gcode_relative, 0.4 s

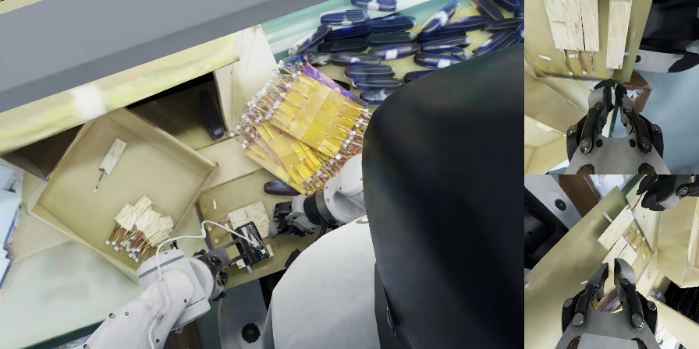R 186 83 31, 0 68 -73, 61 58 54, 9. L 143 208 45, 3 -22 -97, -99 -13 0, 2. Camera 121 130 1076, 16 -6 -99, -34 -94 0

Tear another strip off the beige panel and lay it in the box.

T1 G91 G1 X0.1 Y-0.1 Z0.3 A0.0 B0.0 C0.0 S9.3
T2 G91 G1 X14.1 Y10.6 Z18.7 A0.0 B-0.7 C3.1 S0.0
